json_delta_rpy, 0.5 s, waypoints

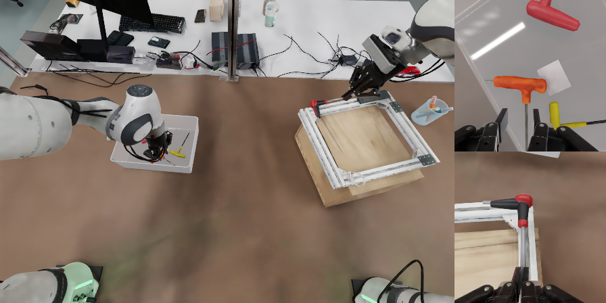R 629 -395 291, -11 44 -89, 97 24 0, 6. L 489 288 53, -13 7 -99, 85 -51 -15, 35. Camera 128 -5 864, 43 2 -90, 4 -100 0

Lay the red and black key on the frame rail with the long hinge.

{"right": {"position": {"x": 7.7, "y": 5.4, "z": -5.6}, "rotation": {"roll": 0.8, "pitch": 0.3, "yaw": 0.3}, "grip": 0.00}, "left": {"position": {"x": 0.5, "y": 0.4, "z": 0.3}, "rotation": {"roll": 0.1, "pitch": 0.0, "yaw": 0.6}, "grip": 0.39}}
